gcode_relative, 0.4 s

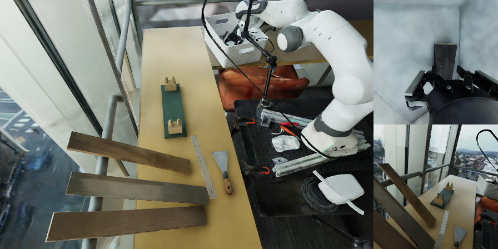R 329 -750 33, 45 2 -89, 88 13 45, 72. Camera 569 499 827, 2 -60 -80, -100 -3 0

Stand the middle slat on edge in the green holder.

G91 G1 X-0.2 Y1.7 Z20.5 A0.0 B0.5 C0.0 S85.7
